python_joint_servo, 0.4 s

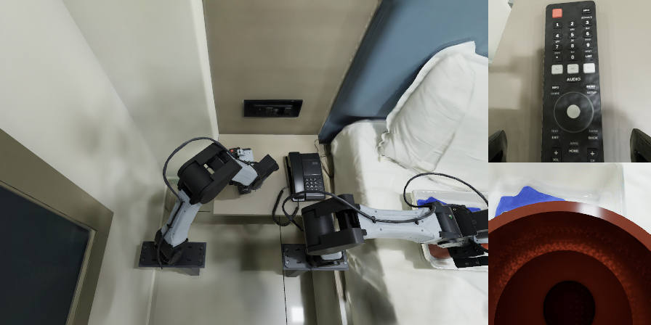R joints -87 68 55 -29 0 0, 20 -584 308, 5 -74 -67, -100 -6 -1, 97. L joints -47 123 60 -11 -37 -54, 335 16 48, 59 25 -77, 25 -96 -12, 84. Camera -143 8 1012, 47 0 -88, 2 -100 1
right.servo_j([-1.523, 1.191, 0.962, -0.503, -0.009, 0.000])
right.gripper.move(0.097)
left.servo_j([-0.828, 2.155, 1.048, -0.191, -0.646, -0.940])
left.gripper.move(0.084)

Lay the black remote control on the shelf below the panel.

right.servo_j([-1.516, 1.071, 1.018, -0.679, 0.006, 0.005])
right.gripper.move(0.098)
left.servo_j([-0.769, 2.268, 1.076, -0.061, -0.624, -0.860])
left.gripper.move(0.080)
